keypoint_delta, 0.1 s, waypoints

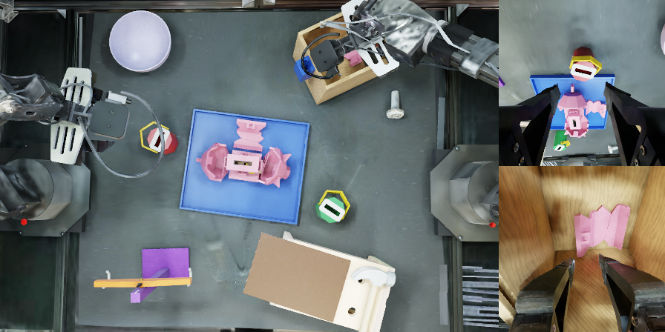R 224 782 297, 18 98 9, -43 0 90, 23. L -271 670 115, 26 96 -4, 15 0 99, 46. Camera 853, -3 100 7, 100 3 0

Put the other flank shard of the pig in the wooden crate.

R499496500498500504501500496 L500500500499500495500500504
